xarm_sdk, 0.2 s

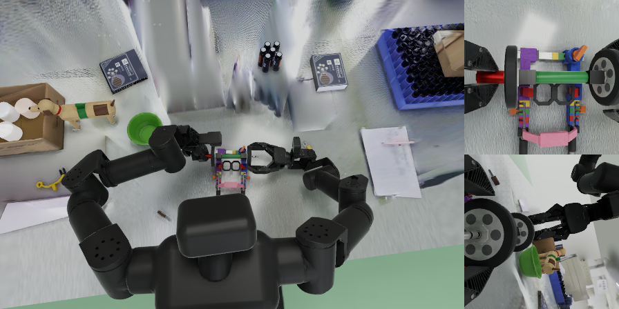R 381 -106 98, 6 100 3, 96 -5 -26, 88. L 388 60 108, -1 -27 -96, -100 5 0, 18. Camera 43 -41 1224, 30 -1 -96, -4 -100 -1
right.set_servo_cartesian([381.1, -106.4, 98.3, -83.9, -74.9, -9.2])
right.set_gripper_position(692)
left.set_servo_cartesian([388.5, 59.9, 108.0, -180.0, -15.4, -92.9])
left.set_gripper_position(139)

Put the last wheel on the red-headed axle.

right.set_servo_cartesian([381.1, -105.3, 98.4, -82.6, -74.8, -10.5])
right.set_gripper_position(776)
left.set_servo_cartesian([388.5, 59.9, 108.0, -180.0, -15.5, -93.0])
left.set_gripper_position(0)
